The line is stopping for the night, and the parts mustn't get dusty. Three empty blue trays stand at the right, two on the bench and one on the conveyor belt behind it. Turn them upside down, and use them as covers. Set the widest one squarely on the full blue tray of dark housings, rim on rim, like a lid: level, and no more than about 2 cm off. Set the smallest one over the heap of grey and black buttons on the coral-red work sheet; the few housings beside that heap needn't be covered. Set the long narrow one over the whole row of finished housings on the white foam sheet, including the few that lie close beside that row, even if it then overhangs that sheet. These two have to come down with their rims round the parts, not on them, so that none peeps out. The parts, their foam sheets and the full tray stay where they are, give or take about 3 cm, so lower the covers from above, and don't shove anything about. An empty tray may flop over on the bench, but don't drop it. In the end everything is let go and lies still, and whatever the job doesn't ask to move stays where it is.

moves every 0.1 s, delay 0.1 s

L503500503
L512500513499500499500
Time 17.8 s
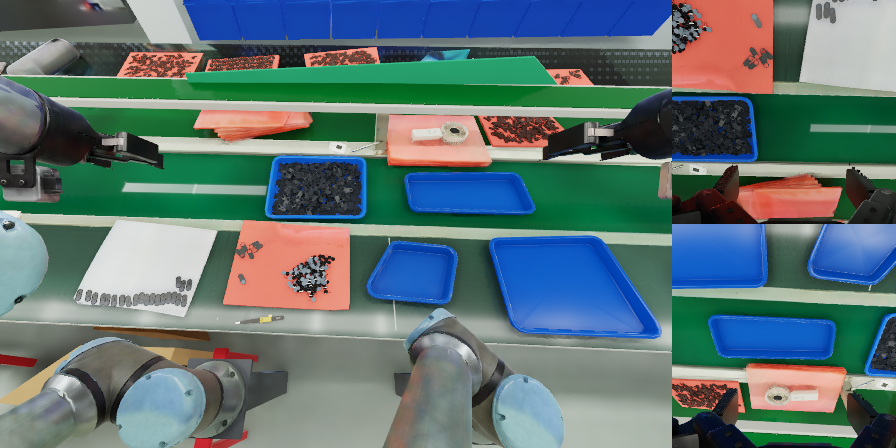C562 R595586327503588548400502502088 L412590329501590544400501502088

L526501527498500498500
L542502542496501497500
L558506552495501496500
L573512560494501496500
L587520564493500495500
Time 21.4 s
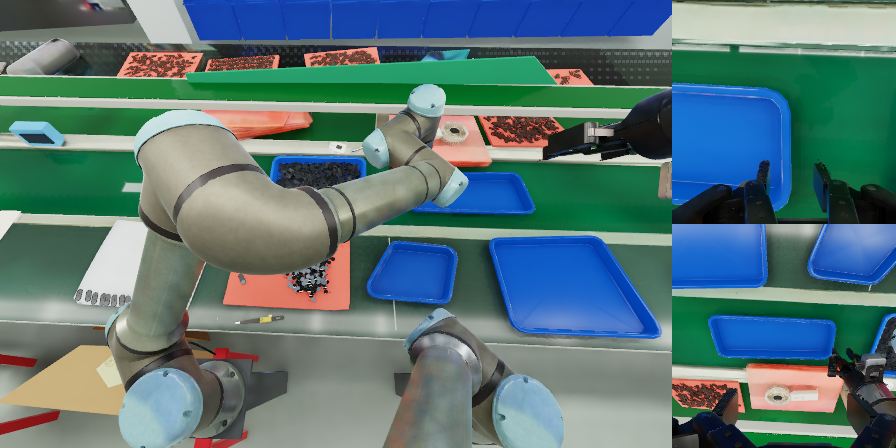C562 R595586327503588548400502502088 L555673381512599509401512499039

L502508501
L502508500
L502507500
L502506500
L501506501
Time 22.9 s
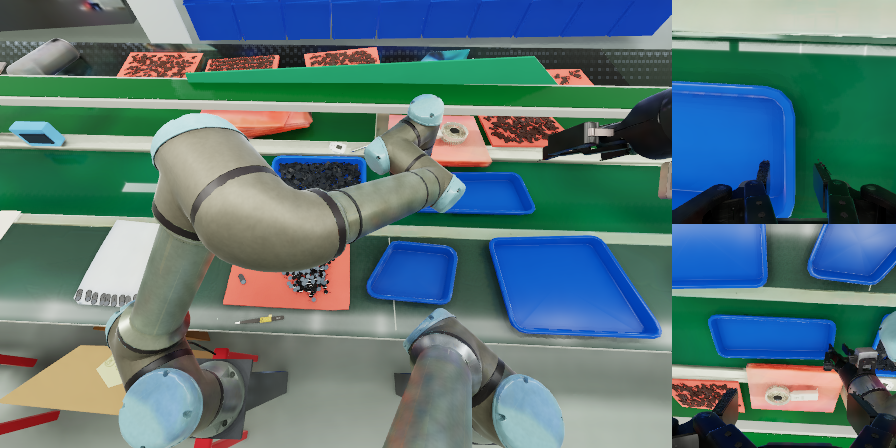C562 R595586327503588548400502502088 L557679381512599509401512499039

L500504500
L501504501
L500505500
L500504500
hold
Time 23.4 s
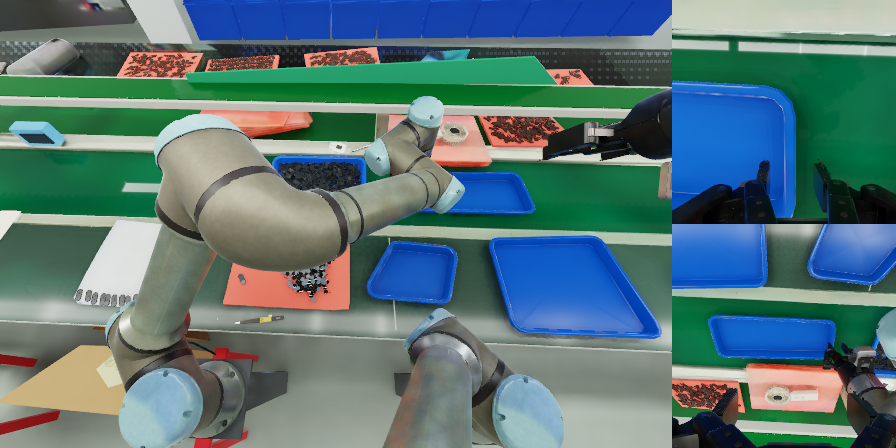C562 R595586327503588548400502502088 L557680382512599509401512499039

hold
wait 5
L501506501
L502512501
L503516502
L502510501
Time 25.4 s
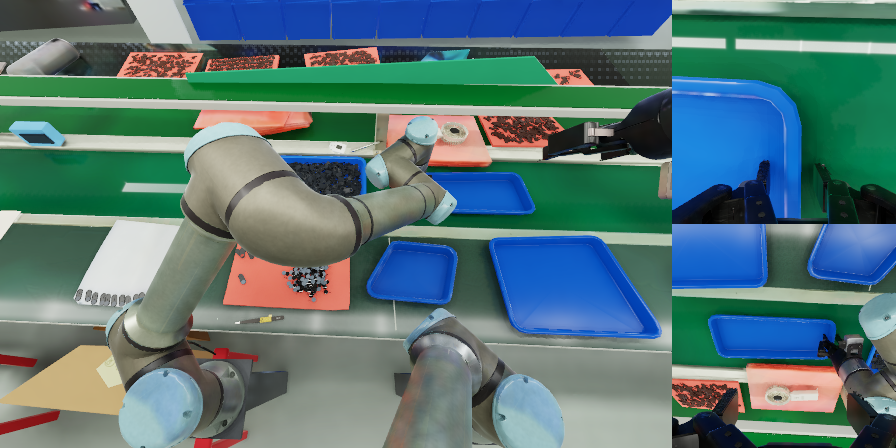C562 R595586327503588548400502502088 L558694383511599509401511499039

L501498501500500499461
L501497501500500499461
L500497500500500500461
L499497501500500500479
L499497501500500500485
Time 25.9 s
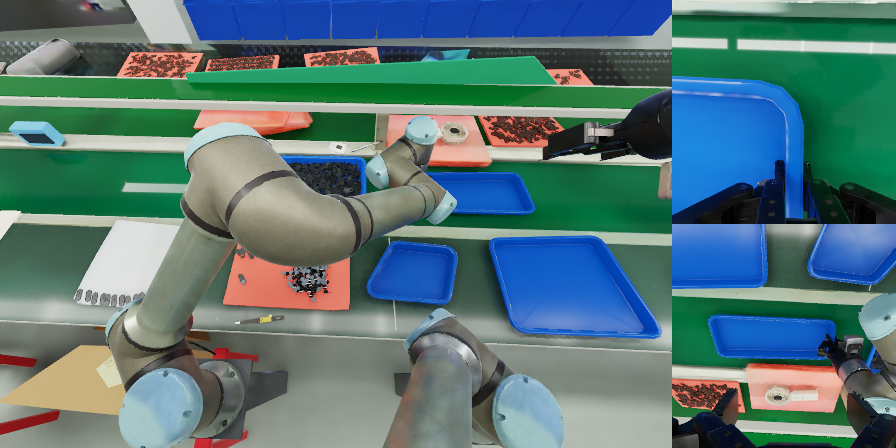C562 R595586327503588548400502502088 L559694383512599509401512499015

L500497501500500500485
L500497501500500500485
L500497501
L501492501500500496490
L503486501500499491490
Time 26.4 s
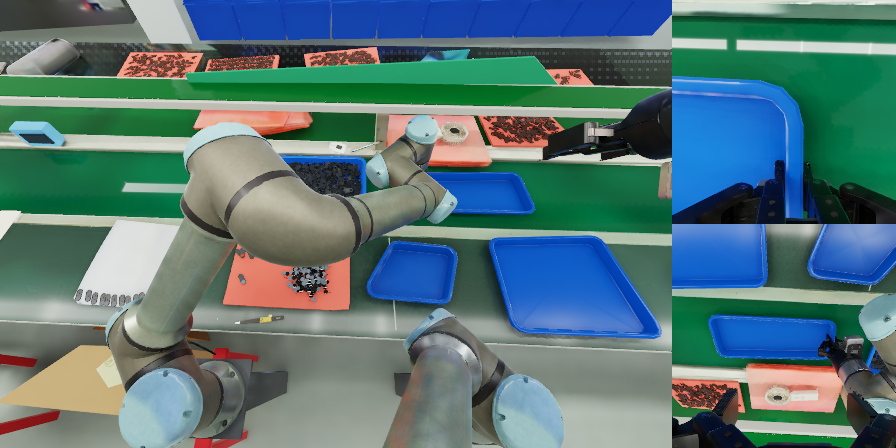C562 R595586327503588548400502502088 L559693383512599509401513499014

L504483500500500488490
L504484499500500489487
L504484500500500490488
L504483500500499490488
L504483500500500490490
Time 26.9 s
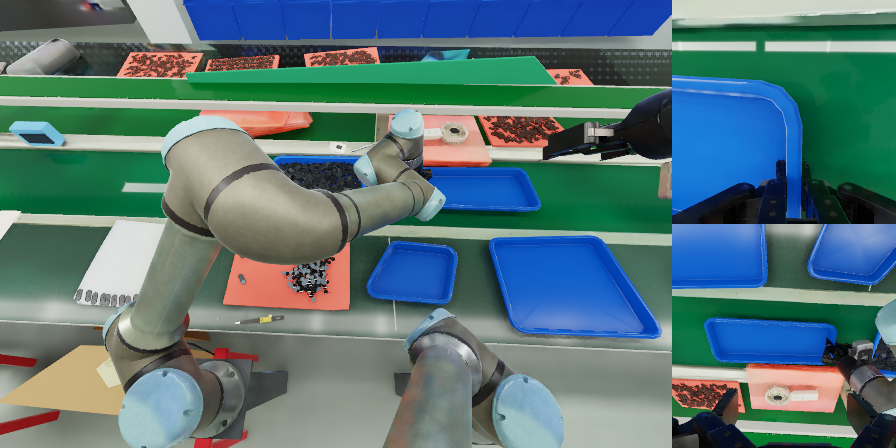C562 R595586327503588548400502502088 L561686383529595509404529499012

L505483500500500490490
L504485500500500491490
L502485499500500494490
L500485497
L499483496
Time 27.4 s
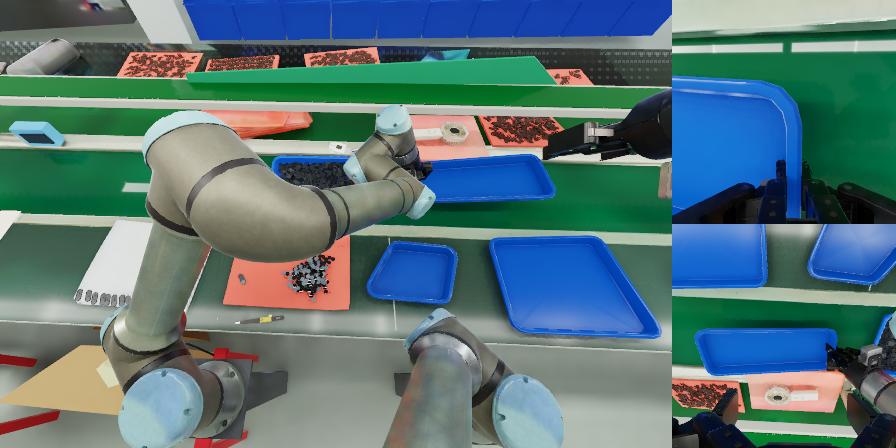C562 R595586327503588548400502502088 L562679383540591509408540499012

L499484496
L499483495
L500484495499500499490
L500483495
L501489497
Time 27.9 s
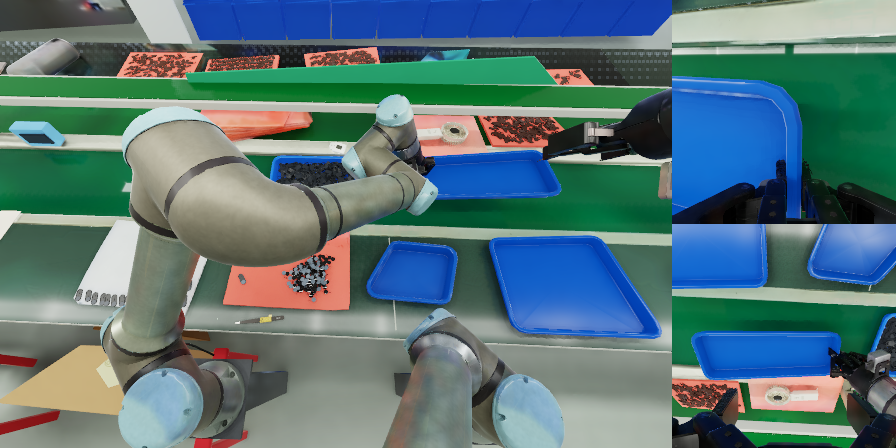C562 R595586327503588548400502502088 L561672381540591508409541499012

L497490495
L495491493
L493488490
L494488490500500501490
L494488489
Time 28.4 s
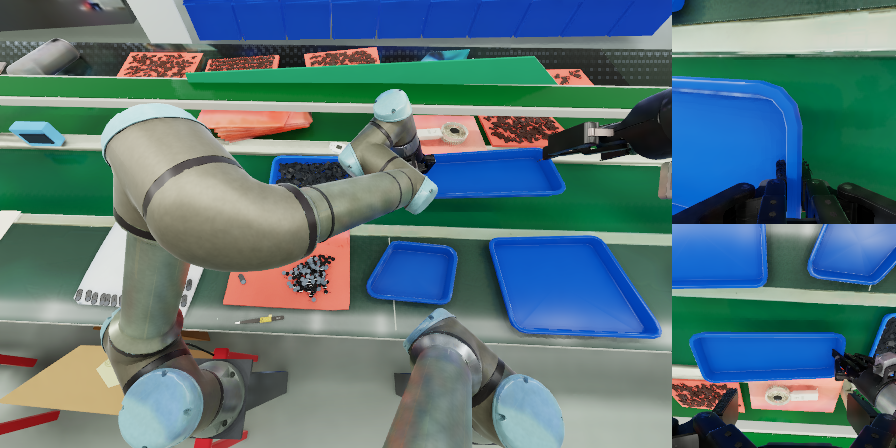C562 R595586327503588548400502502088 L559667378540591508409540499012

L494488489
L493488489500500501490
L493489490
L493489490
L492490490500500501490
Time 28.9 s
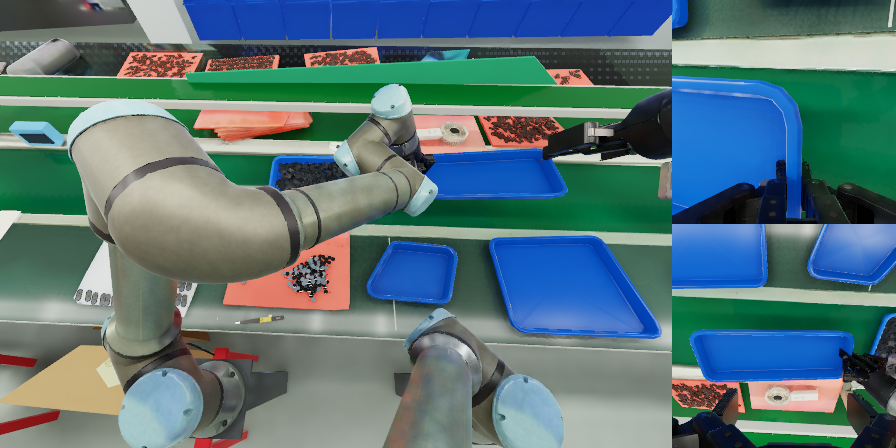C562 R595586327503588548400502502088 L556662374539592508408539498012

L492489489
L492489490
L492489490500500501490
L491490490
L491490490
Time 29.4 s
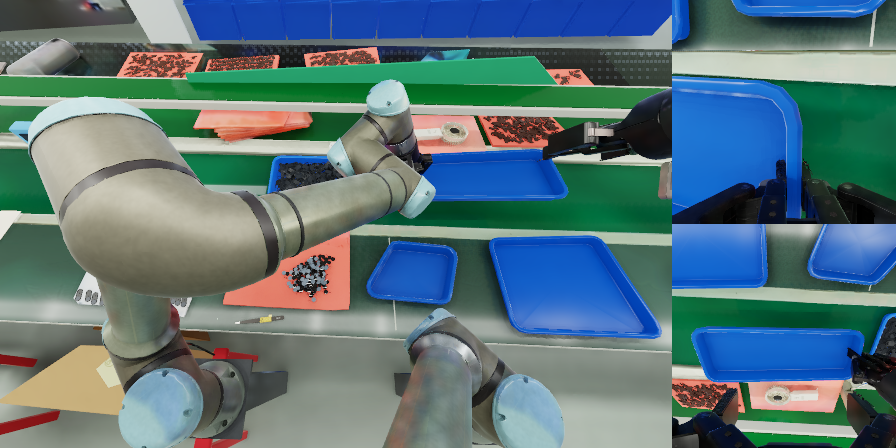C562 R595586327503588548400502502088 L552657370537592509407537498012

L491490490500500501490
L491490491
L490490492500500502490
L489490493
L488490493
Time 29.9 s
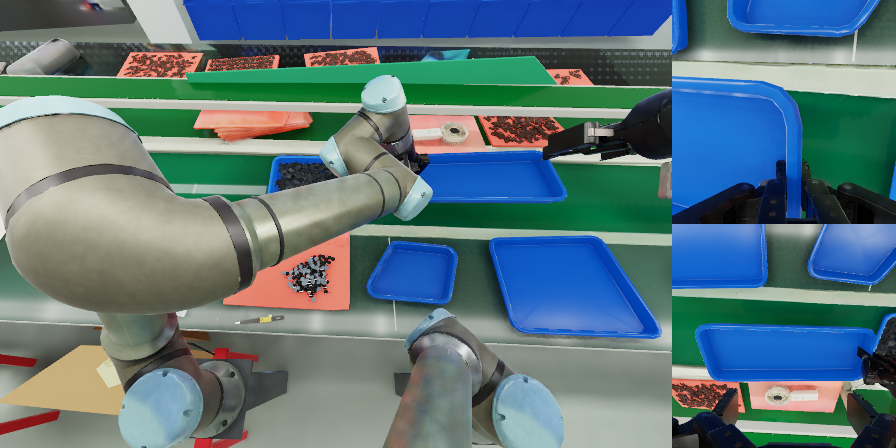C562 R595586327503588548400502502088 L547653366535593509407536498012

L488490492500500501490
L488490493
L488490494500500502490
L489491494
L487491494
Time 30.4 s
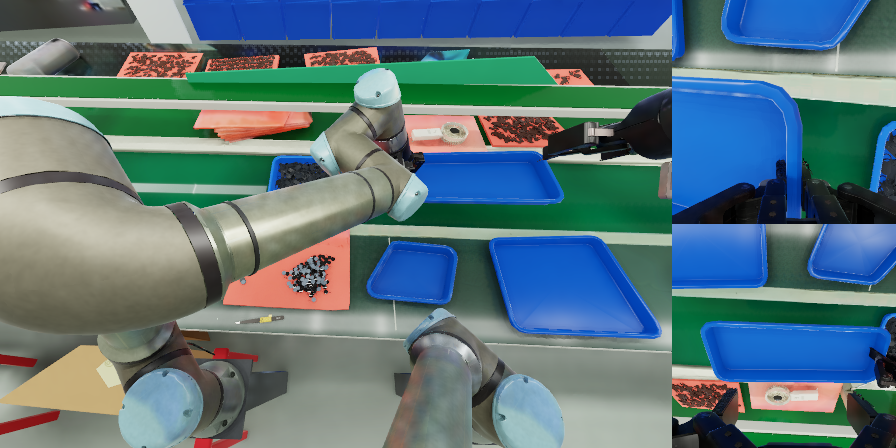C562 R595586327503588548400502502088 L542648363533594509406534499012

L487492495499500501490
L486492495
L486492495
L486491495500500501490
L486492495
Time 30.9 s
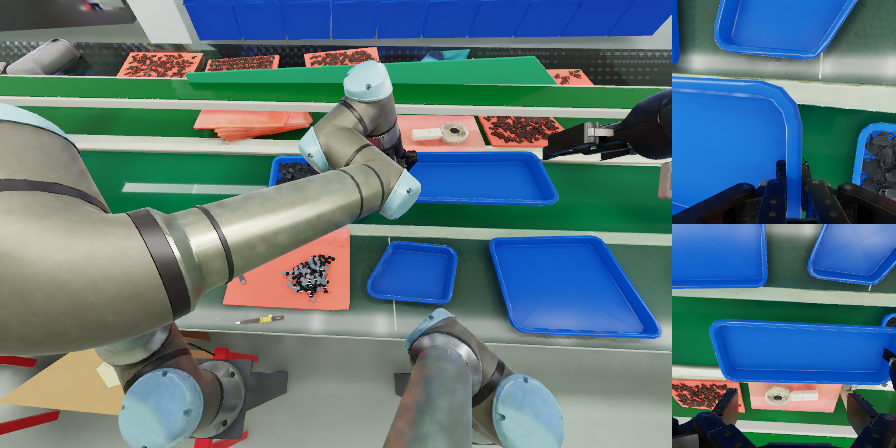C562 R595586327503588548400502502088 L536645361532594508405533498012

L486492495
L486493495500500501490
L486493495
L486493496
L485493496500499501490
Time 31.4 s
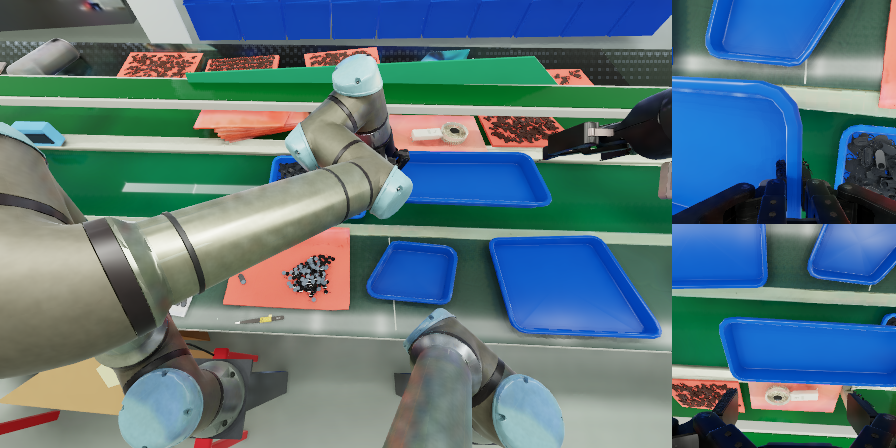C562 R595586327503588548400502502088 L530641359531595508405531498012

L485494496
L485494495500500502490
L485494496
L485493496
L485494496
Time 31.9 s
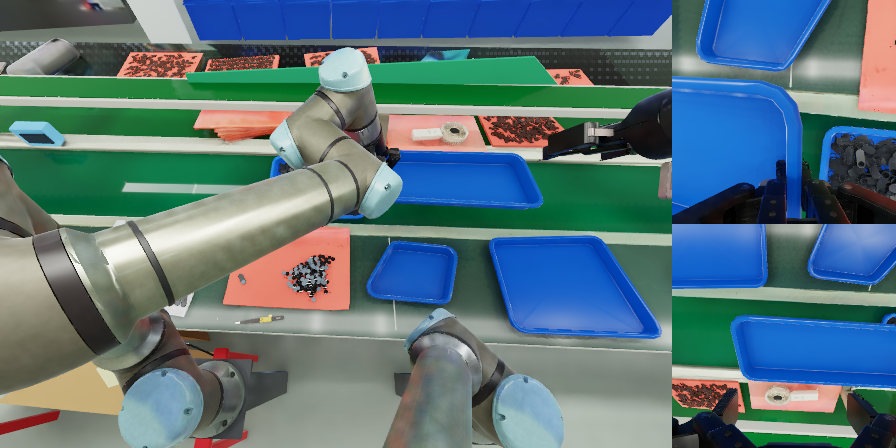C562 R595586327503588548400502502088 L523638357529595508404529498012

L485494495500499501490
L485495496
L484494497
L484494497
L485494496500500501490
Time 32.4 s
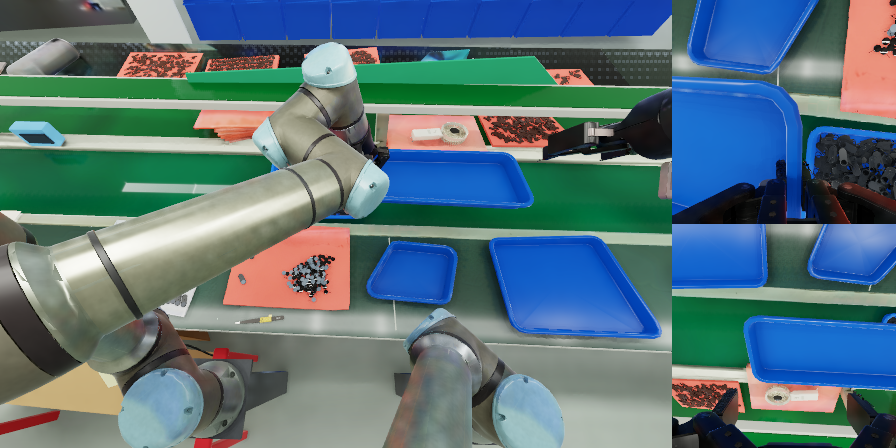C562 R595586327503588548400502502088 L516635356528596508404528497012

L485495495
L485495496
L485495496499500501490
L491496498
L492497498
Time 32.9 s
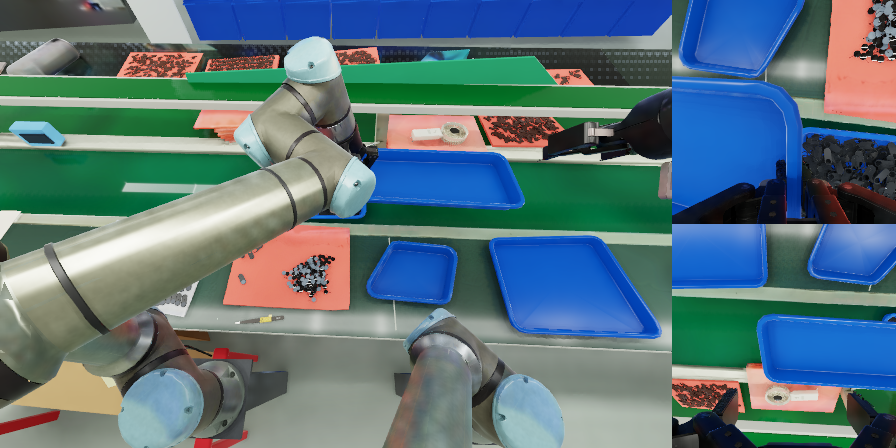C562 R595586327503588548400502502088 L510633354526596508404526497012

L492496498
L489495497500500501490
L490497497
L491497498
L492496499
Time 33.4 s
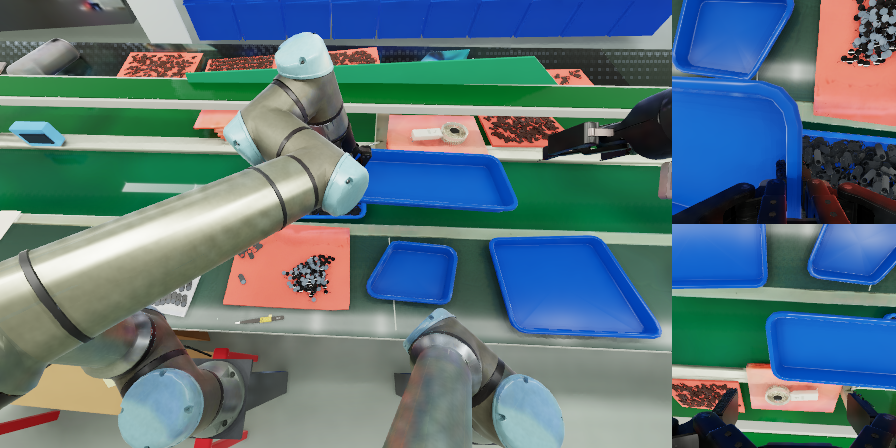C562 R595586327503588548400502502088 L506632353525596508403525497012

L492497498
L494498498
L494499498
L495499499
L495499499
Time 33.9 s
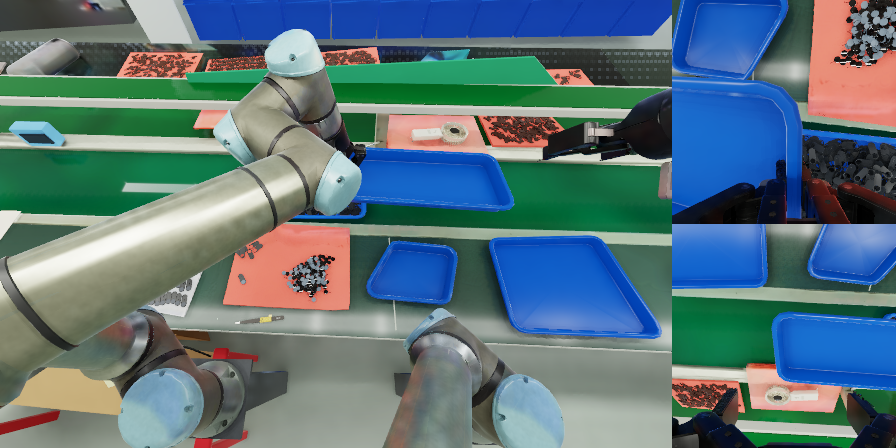C562 R595586327503588548400502502088 L503631352525596508403525497012

L496499499
L496499498500500501490
L496499499
L497499499
L498498499
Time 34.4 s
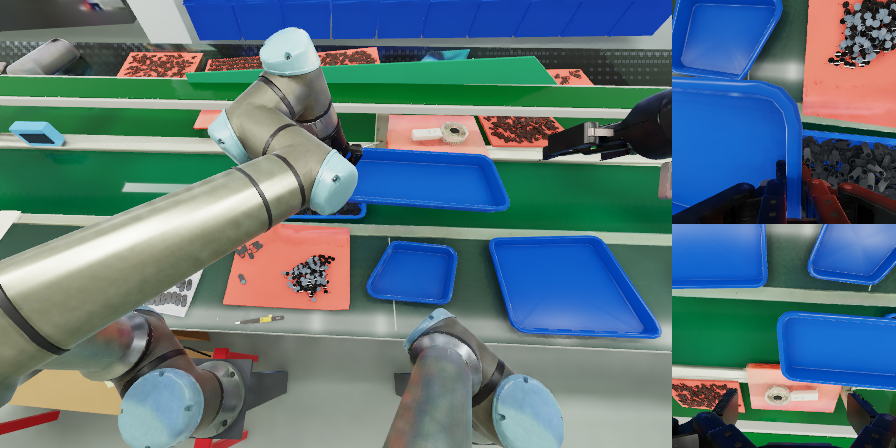C562 R595586327503588548400502502088 L501630352524597508403524497012

L497498499
L497499499
L497500499
L497500499
L497499499
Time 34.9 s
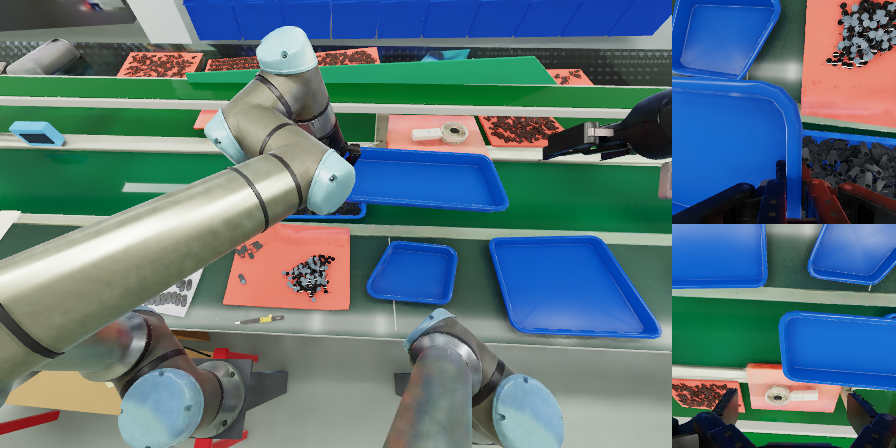C562 R595586327503588548400502502088 L500630352524597508403524497012

L497499499
L498499499
L497500499
L498500499
L498500499
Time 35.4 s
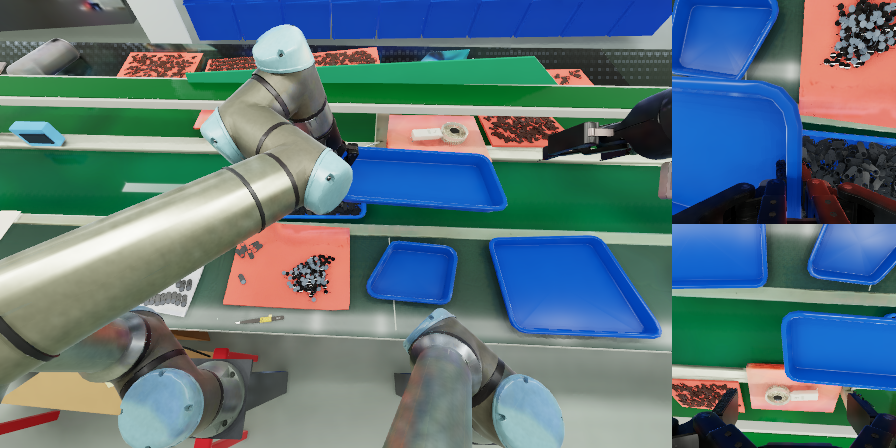C562 R595586327503588548400502502088 L499629352524597508403524497012

hold
hold
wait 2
L499499500500499501490
L495497501500499503490
L488492503499498505490
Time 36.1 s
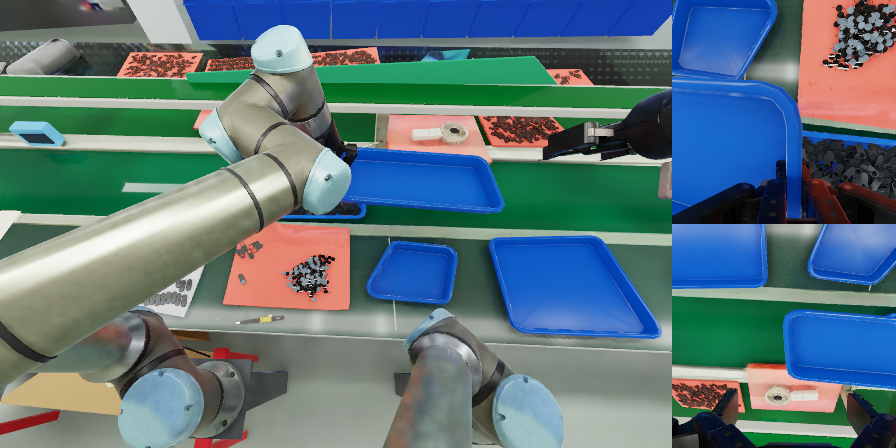C562 R595586327503588548400502502088 L498629351523597508403523496012

L482487504499497507490
L475482505498496508490
L469478504499495511490
L462473503498495512490
L456468501498494514490
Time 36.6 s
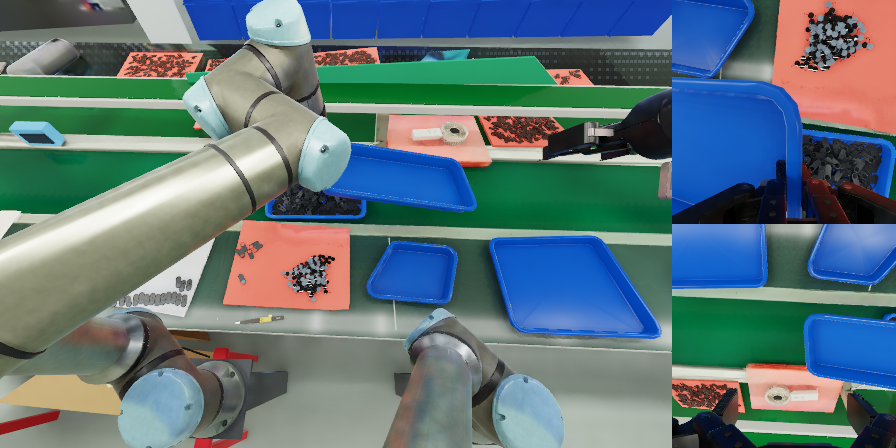C562 R595586327503588548400502502088 L486621353508600506401508490012

L451464499497494515490
L447459496497495516490
L443456492497495517490
L440452489497496517490
L438450485497496518490
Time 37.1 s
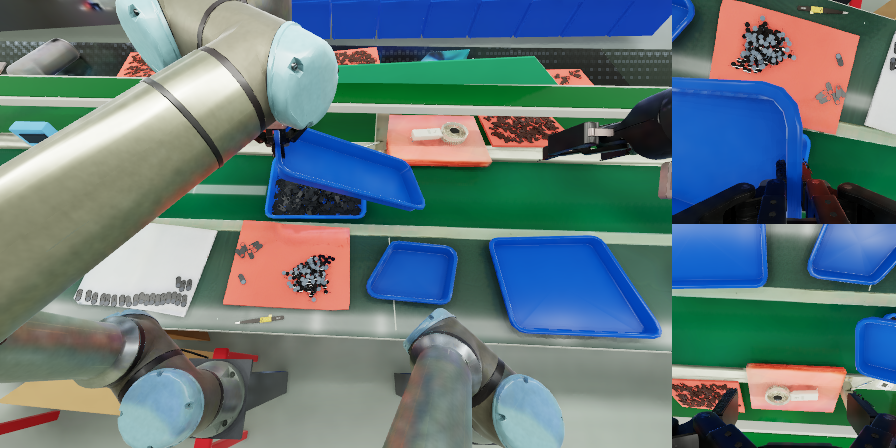C562 R595586327503588548400502502088 L461603350482598500403482482012

L436447482497496517490
L436446479497496517490
L437446478497497516490
L441447477497498516490
L444449476497499515490
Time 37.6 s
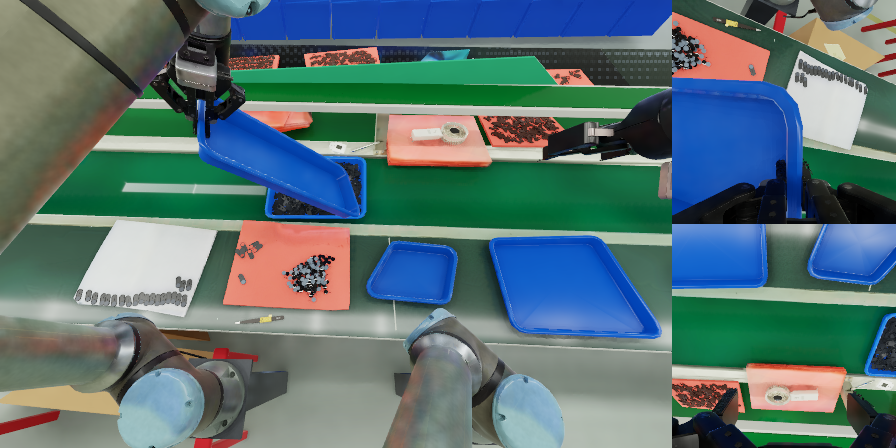C562 R595586327503588548400502502088 L433579341457590494412456479012

L449453476497499514490
L454457477497500512490
L461463480498500510490
L468470483498500508490
L477478487499500506490
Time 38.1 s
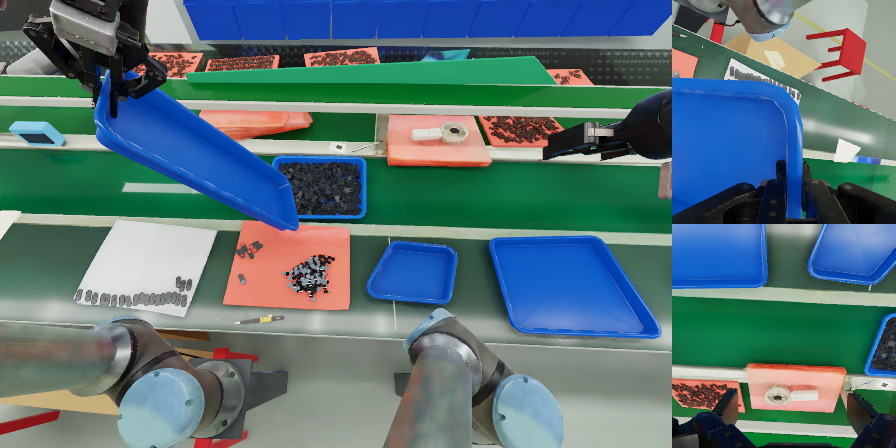C562 R595586327503588548400502502088 L413561331441580490422440481012

L486486493499500503490
L494493497
L498498500
hold
hold
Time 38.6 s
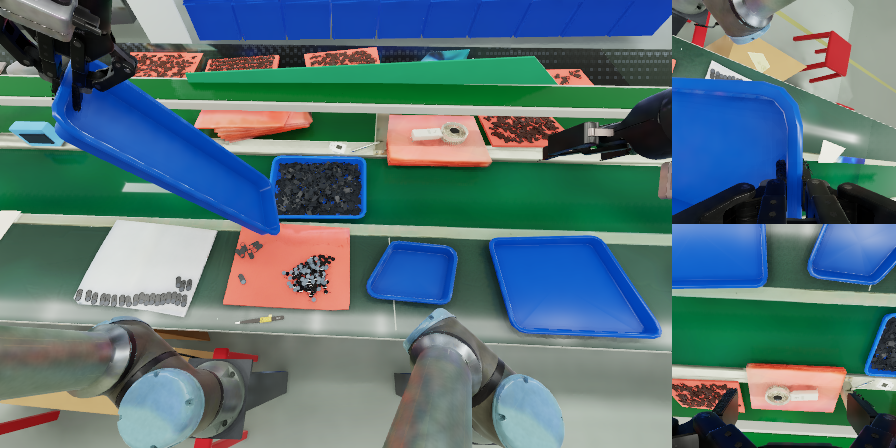C562 R595586327503588548400502502088 L409558329439578489424438482012

hold
L497502499500500502490
L487506493499498507490
L472511485498497513490
L457516477496496520490
L446519471495497525490
L439519468495498530490
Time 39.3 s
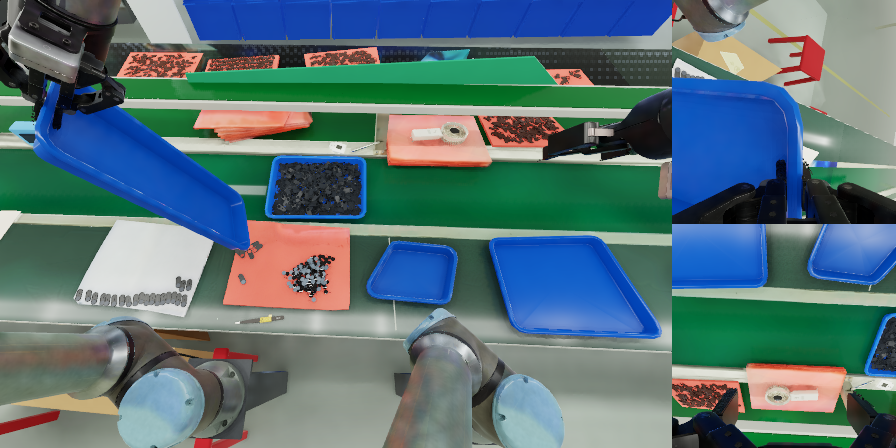C562 R595586327503588548400502502088 L396563322423562483441422482012

L437519467495501532490
L437518468495504533490
L440519470494507531490
L445520474494510529490
L451522478494513525490
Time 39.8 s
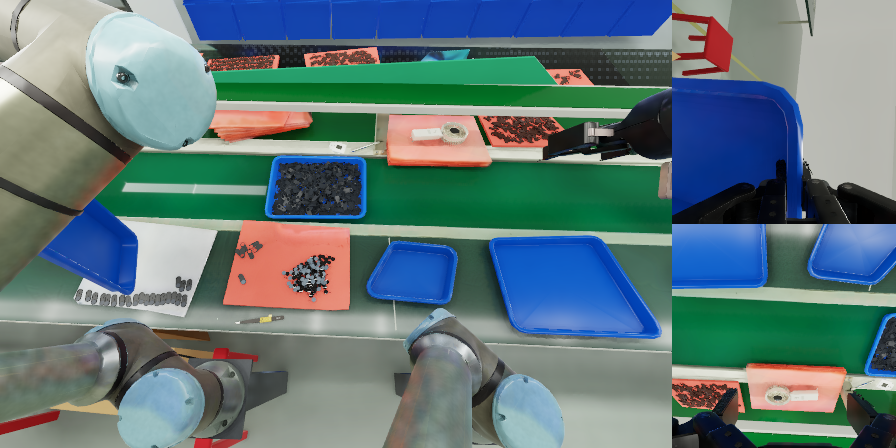C562 R595586327503588548400502502088 L368572308402516486485401492012

L458524481493514522490
L466524484493514517490
L473524487493512513490
L480519491495509508490
L488513495497506505490
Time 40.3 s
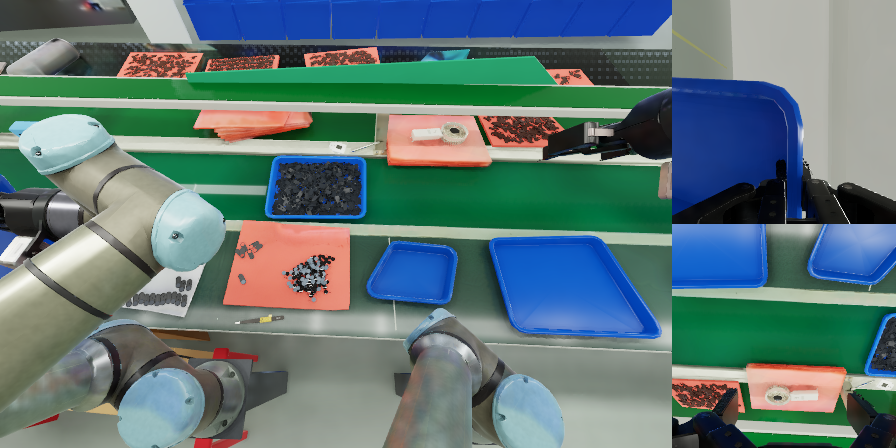C562 R595586327503588548400502502088 L353583301401490506510401503012

L495505498499502502490
hold
hold
hold
hold
